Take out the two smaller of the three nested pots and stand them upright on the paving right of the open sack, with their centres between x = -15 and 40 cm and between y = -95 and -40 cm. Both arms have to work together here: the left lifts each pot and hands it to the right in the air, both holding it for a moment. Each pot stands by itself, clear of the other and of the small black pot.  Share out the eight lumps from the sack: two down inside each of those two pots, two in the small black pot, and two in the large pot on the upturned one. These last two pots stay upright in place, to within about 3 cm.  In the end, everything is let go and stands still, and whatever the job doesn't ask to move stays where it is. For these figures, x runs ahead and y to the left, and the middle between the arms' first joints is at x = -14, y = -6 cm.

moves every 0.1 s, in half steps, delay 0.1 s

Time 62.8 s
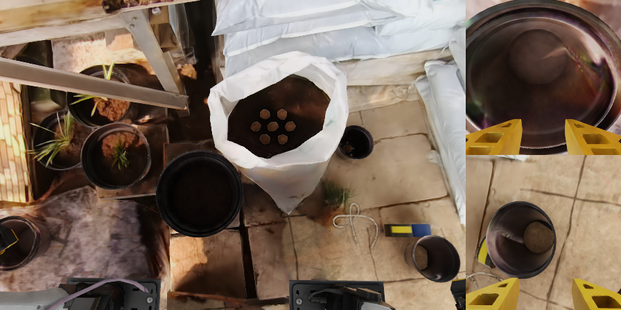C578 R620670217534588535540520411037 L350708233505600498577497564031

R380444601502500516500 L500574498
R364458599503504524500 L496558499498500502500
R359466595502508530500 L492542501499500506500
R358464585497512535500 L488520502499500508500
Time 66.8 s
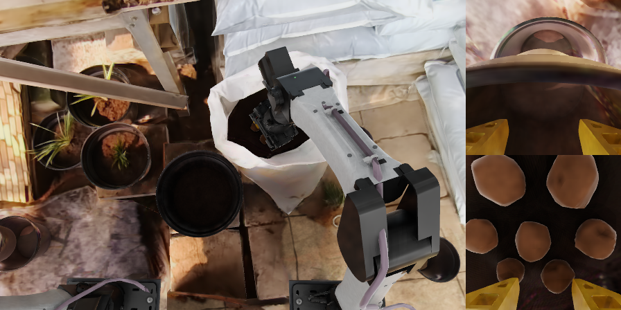C578 R516674300485599498552506415035 L347690234500600499576501565051

R503520490497498494500 L500502500500500500510
R502508498 L500502500500500500510
R504504501 L502502500500500500510
R504502501 L502502500500500500510
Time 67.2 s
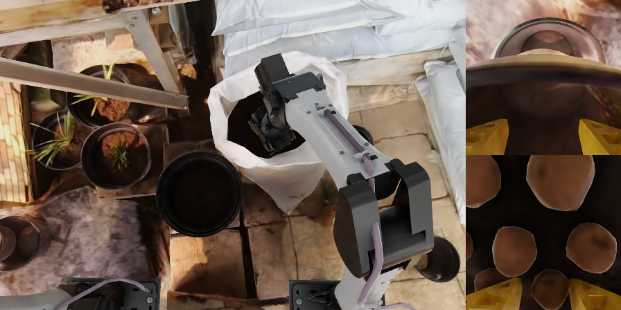C578 R516677299487599496553504415033 L346690234500600499576501565051

L504502499500500498510
L504502499500500498510
L502502500500500500510
L500502500500500500510
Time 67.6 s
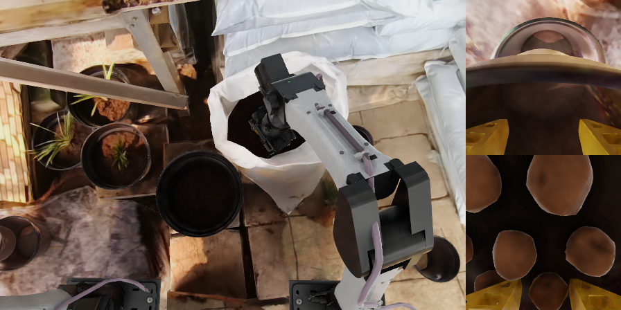C578 R516677299488599497553504415033 L346690234500600499576501565051

L504502497500500498510
L504502499500500498510
L502502500500500500510
L500502500500500500510
L502502498500500498510
R500498500500500502478 L518502500500502498510
R500496502500500502478 L531502502500504498510
R497482506502500502490 L575500504497508494510
